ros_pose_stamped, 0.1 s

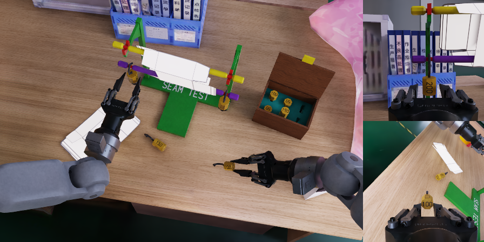R 432 -80 88, 9 80 -59, 78 31 54, 23. L 596 247 167, 100 -10 0, -10 -100 0, 44. Camera 92 -6 1163, 38 8 -92, 21 -98 0
right_pose: {position: {x: 0.4322, y: -0.0795, z: 0.0877}, orientation: {x: -0.406, y: -0.794, z: -0.423, w: 0.161}}
right_gripper: {position: 0.0230}
left_pose: {position: {x: 0.5962, y: 0.2470, z: 0.1669}, orientation: {x: 0.706, y: -0.034, z: 0.706, w: 0.035}}
left_gripper: {position: 0.0436}

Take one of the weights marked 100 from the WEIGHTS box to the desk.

right_pose: {position: {x: 0.3939, y: -0.0822, z: 0.0757}, orientation: {x: -0.549, y: -0.658, z: -0.470, w: 0.210}}
right_gripper: {position: 0.0126}
left_pose: {position: {x: 0.5961, y: 0.2470, z: 0.1672}, orientation: {x: 0.706, y: -0.035, z: 0.706, w: 0.035}}
left_gripper: {position: 0.0441}
